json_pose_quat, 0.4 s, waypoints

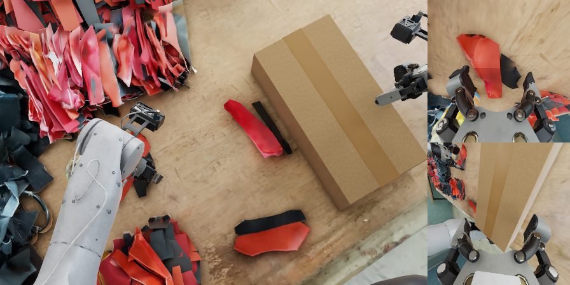R 455 -380 160, 18 68 -71, 37 -71 -60, 119. L 515 143 11, 6 -7 -100, -75 -66 0, 104. Camera 233 65 1119, 24 -9 -97, -34 -94 0
{"right": {"position": [0.455, -0.380, 0.160], "rotation": [0.350, -0.914, -0.142, -0.151], "gripper": 0.119}, "left": {"position": [0.515, 0.143, 0.011], "rotation": [0.018, 0.909, -0.414, 0.043], "gripper": 0.104}}

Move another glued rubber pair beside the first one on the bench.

{"right": {"rotation": [0.350, -0.914, -0.141, -0.151], "gripper": 0.121}, "left": {"position": [0.513, 0.144, 0.009], "rotation": [0.020, 0.910, -0.412, 0.041], "gripper": 0.065}}
